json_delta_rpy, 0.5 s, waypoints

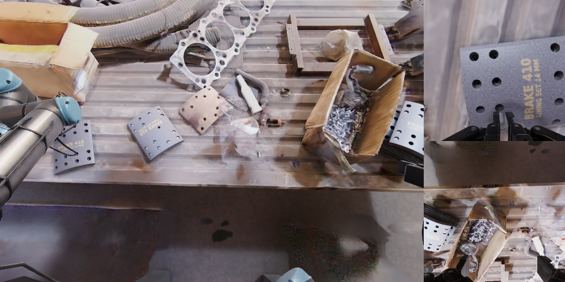R 372 -371 440, 50 -2 -87, 3 100 0, 88. L 586 624 69, -3 17 -99, -97 -22 0, 10. Camera 251 -1 838, 38 4 -93, 4 -100 -2

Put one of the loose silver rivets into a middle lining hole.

{"left": {"position": {"x": 2.9, "y": -6.2, "z": -7.8}, "rotation": {"roll": 1.4, "pitch": -0.1, "yaw": 0.1}, "grip": 0.00}}
